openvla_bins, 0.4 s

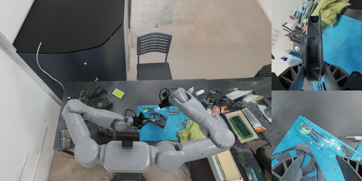R 200 105 1203, -28 25 92, 81 -45 37, 52. L 102 221 1209, 89 -1 45, -22 87 45, 27. Camera 1301, 2 -47 -88

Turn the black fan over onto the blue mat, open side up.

133 144 134 115 117 109 130 122 125 131 170 144 158 0
